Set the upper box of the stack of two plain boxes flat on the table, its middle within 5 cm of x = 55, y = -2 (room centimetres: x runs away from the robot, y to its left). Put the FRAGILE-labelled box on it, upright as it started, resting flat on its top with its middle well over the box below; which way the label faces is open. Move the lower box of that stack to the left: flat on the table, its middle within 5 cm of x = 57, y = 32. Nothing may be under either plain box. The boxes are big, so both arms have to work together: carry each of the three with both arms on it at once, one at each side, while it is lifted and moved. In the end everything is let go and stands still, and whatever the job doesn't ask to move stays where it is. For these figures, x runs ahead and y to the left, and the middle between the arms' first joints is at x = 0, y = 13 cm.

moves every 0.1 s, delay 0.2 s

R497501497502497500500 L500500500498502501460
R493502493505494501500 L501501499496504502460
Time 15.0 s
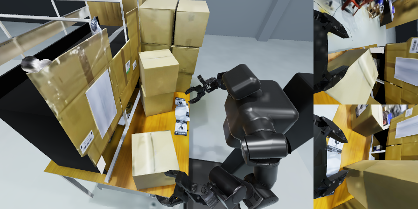C545 R562702466419558489490505599103e690659437 L506700309424556533541502591103e627693302

R488504486507490501500e503485533 L503503498494506502460
R486506482509487501500e501483543 L504504498492507502460e515489478
R485508478510485501500 L504505498491508503460e517486474
R482507476510485501500 L506506495490509503460
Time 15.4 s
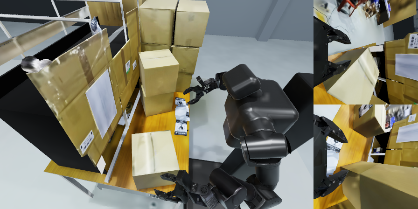C545 R557703462419557485478494597103e689657446 L505699310424555535548511587057e630691299

R479505473510484502500 L506507496490509503460
R477504471510483503500 L506506497490509503472
R477504470509484503500 L506506497491509503486e513483478
R476503469509485503500 L506506497492509502500e512482476
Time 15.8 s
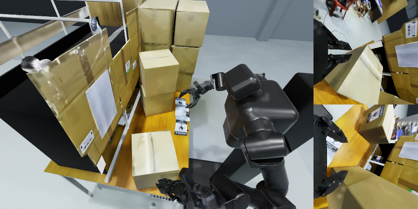C545 R548706451422558476455477586103e683657463 L507700309425555538559527576000e636685290

R484501479506490502500e477502530 L505506496494505501500
R484501479505490501500e474501530 L504505497495505502500
R480502475506488501500 L504504498494507503500
R482500477506489502500 L505505497494506501500
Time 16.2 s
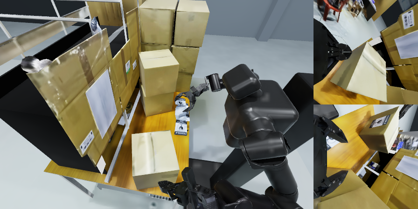C545 R542707443425559470445469577103e674658474 L508701309427555540564535569000e639681285

R482500477505489503500 L505505498495506501500e505489487
R479502474506488503500 L504504499494507503500e505488487
R480500476506489503500 L504505497494505502500
R480499475505489503500 L505505498495506502500
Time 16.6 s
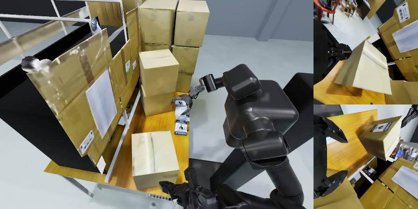C545 R535708433429559463434461564103e661659485 L509702309428555543568543559000e641678282

R478500473506487503500 L505504499494507503500
R480500477506489503500 L504505497495505502500
R479499477506489504500 L504504499495506502500
R478500472506487505500 L504504498494507504500
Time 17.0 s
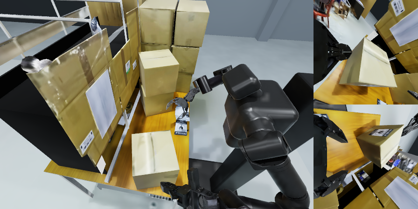C545 R527708423433560456426454550103e645661491 L511703309430556545571549550000e642675279

R482499478504489504500 L504504498495506503500
R482498477505489504500 L504505497494506502500
R478499474507487506500 L504504499493508504500
R484498479504490505500 L503504499495505503500
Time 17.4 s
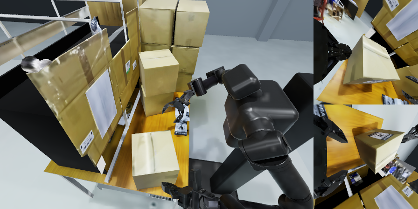C545 R520709414438561451422447534103e633665492 L512704309432556547573557539000e643673276

R484498481504490505500 L503504498495505503500
R483500478506488506500 L504502499494507504500
R486499482504491504500 L503503497495505502500
R488499485504492504500 L502503498496504502500
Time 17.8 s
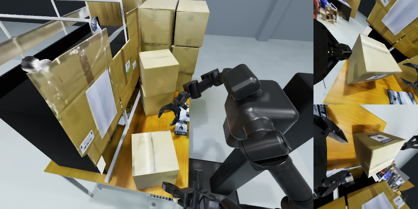C545 R514709405442560445422439516103e623668489 L514705309433555549572564527000e643671274

R488499486505492505500 L502502499495505503500
R489499485505492504500 L502502498496504503500
R493499490503495503500 L501501498497503502500
R494499492502496503500 L501502499497502501500
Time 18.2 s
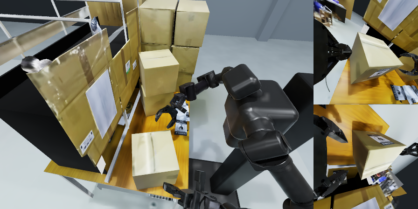C545 R510709399445560443425434503103e616671487 L514705309434556551571568519000e642669272

R494500493502495503500 L501501499497502502500
R494499493502496502500 L501501500498503502500
R495500495502497502500 L501501499
R497500494502497502500 L501501498498501501500
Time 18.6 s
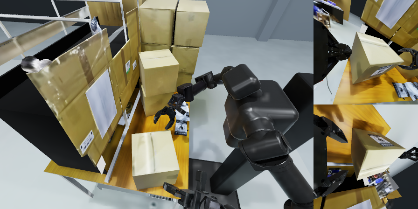C545 R507708396446560441428431497103e612671486 L515706309435556551570570514000e642668271

R498500497
R498499496501498501500 L501500499499501500500
R497500496501497501500 L500500499499502501500
R497500495502497501500 L501501499
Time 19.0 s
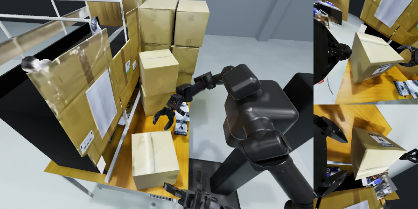C545 R506708395446560441429430493103e610672485 L515706309435556551570571512000e642668270

R497500497
R499500498
hold
hold
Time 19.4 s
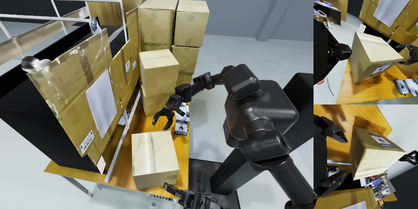C545 R506708394447561441430429491103e608672484 L515706309435556552569571510000e641668270

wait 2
R495507493 L495504505
R489514487 L490508511
R486518481 L486509517500501500500
R483518480 L484509519
R489512480 L488506519
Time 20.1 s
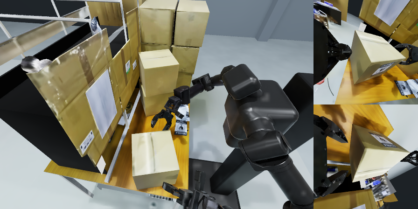C545 R502713390447561441430430490103e605675480 L513709312435556551570571510000e639669270

R495506481 L492502519
R499502483 L495499518
R501500485 L496498518
R502491488 L498489514
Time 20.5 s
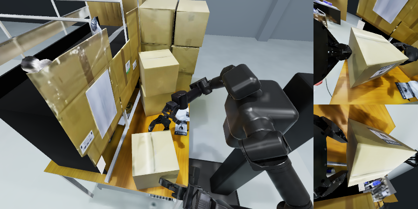C545 R499717383447561441430429491103e601678475 L509712318435557550570571510000e635672270

R505482487 L500480514
R505476488 L500475512501502502500
R504474488498498502500 L500474510501503502500
R505482488498498501500 L501482510502503502500
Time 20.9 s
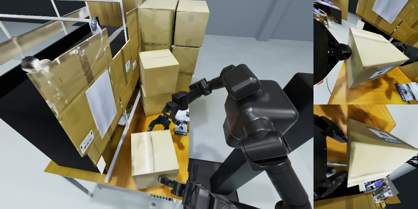C545 R498713383446562443429430491104e600678473 L508707319435558549570571510000e634673270

R505489488498498501500 L501489510502502502500
R505493488498497501500 L501493511502502501500
R505494488498497501500 L502494510
R505494488498497501500 L502494511501503501500
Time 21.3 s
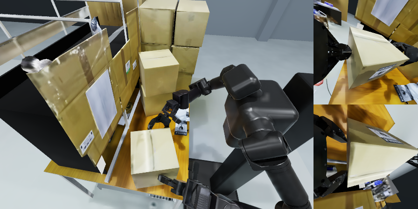C545 R498711383446562443429430491104e600678474 L508705319434557549570571510000e634673270

R505495489498498500500 L502494511501503501500
R505495489498498500500 L502493511501503501500
R505494489498497500500 L502493511502503501500
R506494488498497501500 L502493511502502501500
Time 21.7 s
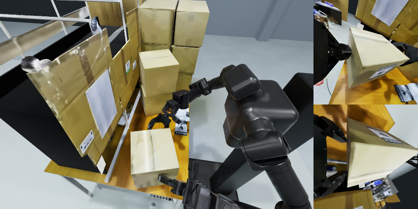C545 R498711383446562443429430491104e600678474 L508705319435558549570571510000e634673270

R506494488498497501500 L501494510501502501500
R506495488498497501500 L502494510501503501500
R506495488498497500500 L502494511502503501500
R506495489498498500500 L502494511502503501500
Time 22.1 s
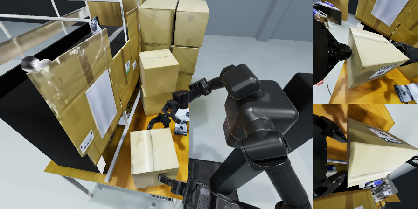C545 R498711383446562443430430491104e600678474 L508705319435558549570571510000e634673270

R506495489498498500500 L502494511501502501500
R506494488498497501500 L502494510501502502500
R506494488498497501500 L502494511502503501500
R506494488498497501500 L502495511502503501500
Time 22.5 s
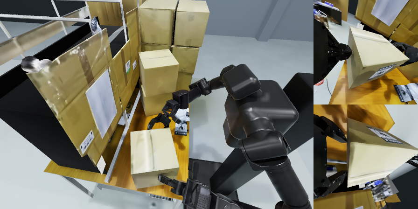C545 R498711383446562443429430491104e600678474 L508705319434557549570571510000e634673270

R506495489498497501500 L502495511501503501500
R506494489498497501500 L502494511501503501500
R505495489 L502494511502503501500
R505495489 L502494511502503501500
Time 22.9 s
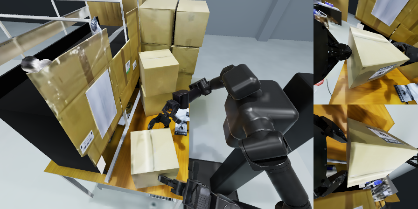C545 R498711383446561443430429491104e600678474 L508705319435558549570571510000e634673270

R505495489 L502494511502502501500
R505494489498498500500 L502494511
R506494489 L502494511501503501500
R506494489498498500500 L502494511501503501500
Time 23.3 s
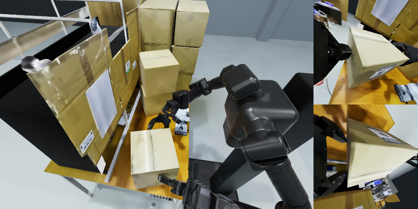C545 R498711383445562443430430491104e600678474 L508705319435557549570571510000e634673270

R506494488498497501500 L502494511501503501500
R505494488498497501500 L502494511502502501500
R505494488498497501500 L502494511502502501500
R505494489498497501500 L502494511501503501500
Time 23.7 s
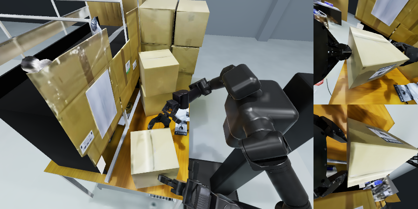C545 R498711383446562443429430491104e600678474 L508705319435558549570571510000e634672270

R505494489498497500500 L502494511501503501500
R505494489 L502494511501503501500
R505494489 L502494511502503501500
R505495489 L502494511502502502500
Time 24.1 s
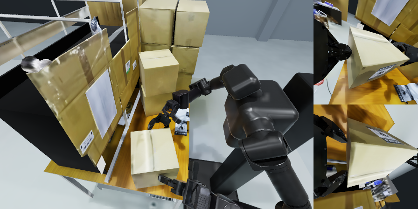C545 R498711383446562443429430491104e600678474 L508705319435558549570571510000e634673270

R505495489 L502494511502502501500
R505495489 L502494511501503501500
R505494489 L502494511501503501500
R505494488 L502494511501503501500
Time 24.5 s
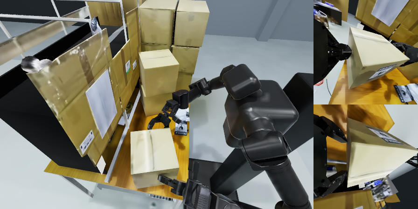C545 R498711383446562443429430491104e600678474 L508705319435557549570571510000e634673270

R505494488 L502494511502503501500
R506495489 L502494511502502501500
R517494486495497501500 L509494508502505501500
R528494484493497500500 L516494507502507501500
R539495481491495500500 L522497503502508501500
R543494480489495500500 L525497503502509501500
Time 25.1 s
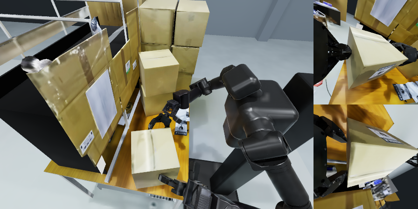C545 R502711382446560441429429493104e604678475 L510704319436557552570571508000e636671270

R544494481489495499500 L526497503502509500500
R544493481490495500500 L526497503502509500500
R544493481490494501500 L526497503502509500500
R546493480489494500500 L527498503502509500500
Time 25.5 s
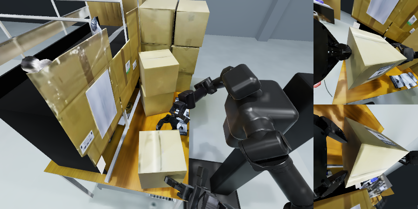C545 R517711379448552432430429500104e615678479 L520704316442556559570572501000e641666268

R533493484492496500500 L519497506502507500500
R533493484492496500500 L519496506502507500500
R538491483490495501500 L522494506502509501500
R545492481489495500500 L526496504502510500500
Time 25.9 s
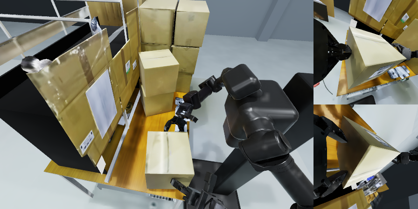C545 R527711376450546427430429504104e624677482 L526705314446556563570571497000e643663267

R532492484492496500500 L518496506502507500500
R532493484491496501500 L518498507502507500500
R537493484489495502500 L522497507503509501500
R530495486492496500500 L518498508502507501500
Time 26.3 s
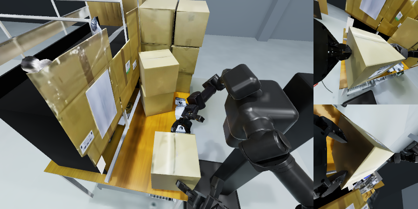C545 R539710373452538421430429509104e630675484 L533705312451556567570571492000e644660266

R519503489496497500500 L512505509502505501500
R515509490497498500500 L510511510502505501500
R512510493497499500500 L507511509502504500500
R508505495497499500500 L502506507502503501500
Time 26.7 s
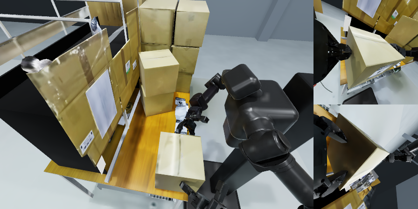C545 R546714371453534418430429510104e634673485 L538709311455556570570571489000e644659265

R508499506 L500500496502502502500
R508497517 L499497485
R503498516 L497497487
R504497515 L499497490
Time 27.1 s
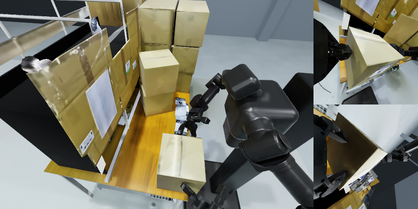C545 R550715374455531416430429512104e635671486 L539710309456553572569572489000e643660265

R507494514 L502494492
R507495515 L504495491
R506496512 L504497493
R504496510 L503498494
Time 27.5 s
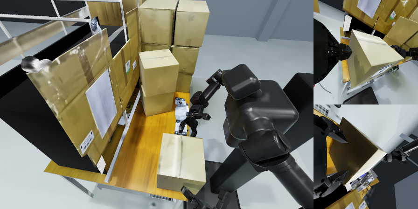C545 R552714379454531417430429512103e637666490 L539709306456553572568572489000e642659263

R502497505 L502499497
R502497504 L502499498
R502497505 L502498498
R502497506 L502498497
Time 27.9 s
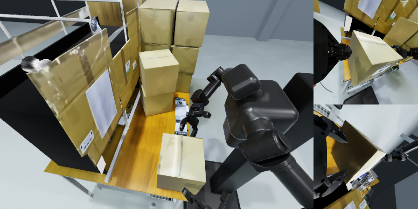C545 R553713382454531417430429512103e638662493 L540708304456553572569572489000e643657263

R502497505 L502498497
R502496505 L502498497
R502496505 L502498498
R501497503e504498500
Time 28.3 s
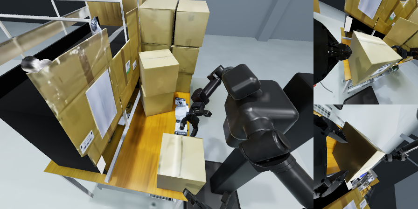C545 R554712384454531417430429512103e638660494 L541707303456553572568572489000e643657263

Re503501499
hold
hold
hold
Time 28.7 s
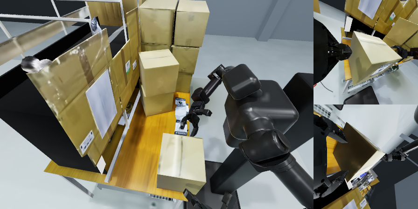C545 R554712385454531417430429512103e639659495 L541707302456554572569572489000e643656263

R495494504501501497500 L497491502
R489488508502502493500 L494482504502500501500
R482478515505503489500 L489470510503500503500
R478469520508503486500 L487464514503499503500
R478458526510503488500 L486462523503500503500
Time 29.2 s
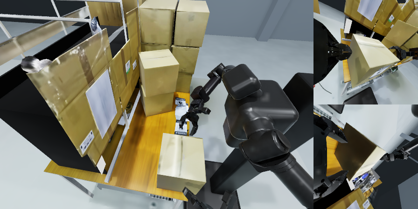C545 R551708388456539419422438512103e636654497 L538700304454551573568573491000e643655262

R478453529512503489500 L487464529503500502500
R484458527511502493500 L490472530503501501500
R486461523509502497500 L494480527503502500500
R490469522509501496500e493477505 L494483525
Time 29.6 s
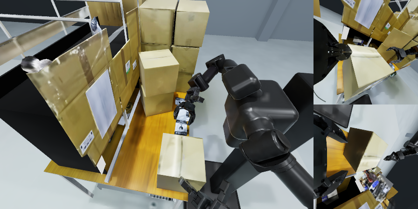C545 R544692399462557428413452508103e631642503 L533686314453546575566575495000e643654261

R492477515507501498500e496489502 L496488518
R493476515506501500500 L496489520502501501500
R496473519507501498500 L494489524503500500500
R493470525509502498500 L495487530504501499500
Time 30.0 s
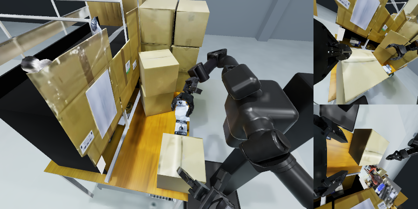C545 R542683405464566434410457506103e628632505 L531681322454545576566575496000e641654260

R494478516506501500500 L497490521
R495479517506501501500e500482500 L497492521502502500500
R497476522507502499500e501480500 L496492526502501499500
R494467531510503499500 L497490532503502499500
